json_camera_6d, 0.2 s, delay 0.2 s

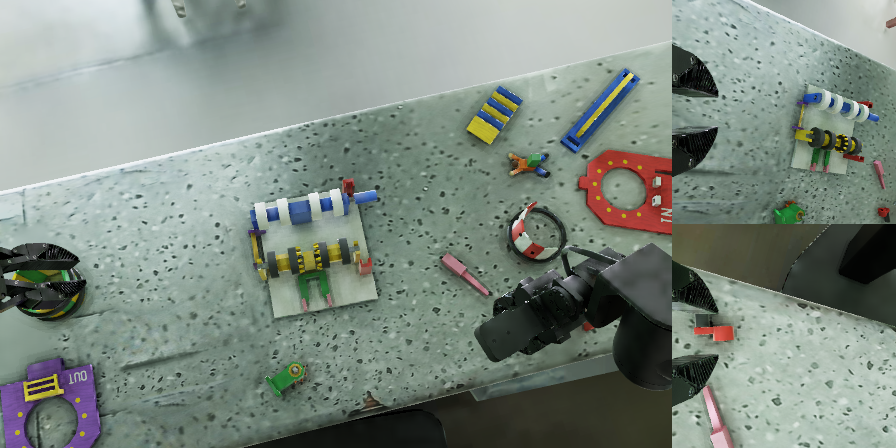R 266 157 946, -12 36 93, -49 -83 26, 36. L -352 67 827, 52 4 85, 41 86 -29, 26. Camera 1018, 0 -31 -95
{"right": {"position": [0.266, 0.157, 0.946], "rotation": [-0.861, 0.427, -0.275, -0.495, -0.829, 0.260], "gripper": 0.036}, "left": {"position": [-0.352, 0.067, 0.827], "rotation": [0.746, -0.501, -0.439, 0.410, 0.865, -0.289], "gripper": 0.026}}

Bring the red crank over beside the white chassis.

{"right": {"position": [0.266, 0.162, 0.955], "rotation": [-0.854, 0.438, -0.281, -0.507, -0.820, 0.266], "gripper": 0.035}, "left": {"position": [-0.352, 0.067, 0.827], "rotation": [0.746, -0.501, -0.438, 0.410, 0.865, -0.289], "gripper": 0.027}}
